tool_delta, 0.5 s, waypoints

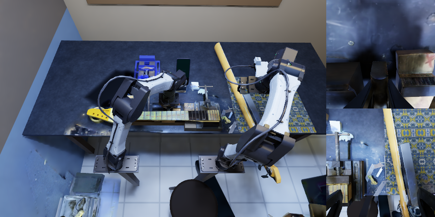R 387 620 448, 0 91 42, 100 0 0, 97. L 38 839 482, 1 100 2, 100 -1 -1, 18. Camera 873, 1 87 49, 100 -1 0

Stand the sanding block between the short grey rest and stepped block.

R500500500500500500501 L497497474501499500515
